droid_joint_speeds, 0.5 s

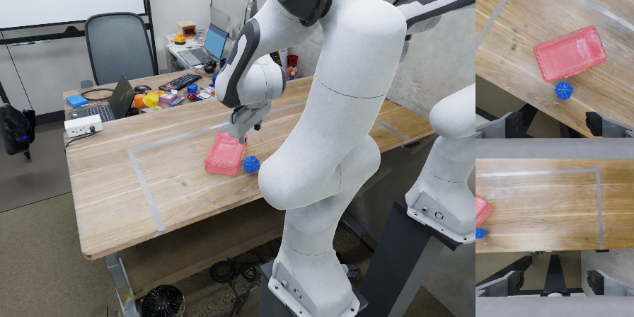R joints -1 -39 -1 -159 -1 120 46, 327 -262 315, 1 0 -100, -4 -100 0, 78. L joints -1 -8 -11 -155 -4 148 7, 397 169 182, 1 -1 -100, 49 -87 1, 78. Camera -352 624 727, 71 -39 -59, -48 -88 0

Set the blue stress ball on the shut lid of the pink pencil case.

[0.00, 0.00, 0.00, 0.00, 0.00, 0.00, 0.00, 0.00, -0.03, 0.31, 0.01, 0.09, 0.18, 0.21, -0.43, 0.00]
